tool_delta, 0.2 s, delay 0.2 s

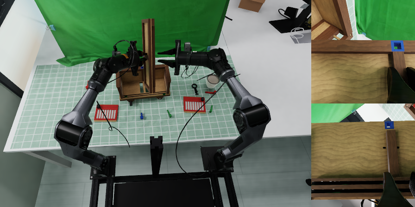R 28 577 544, -94 21 26, 2 80 -60, 25. L -47 604 573, 55 49 67, -2 -80 60, 14. Camera 951, 1 88 48, 100 -1 0

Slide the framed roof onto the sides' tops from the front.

R503500485500501500501 L500500500500500500486
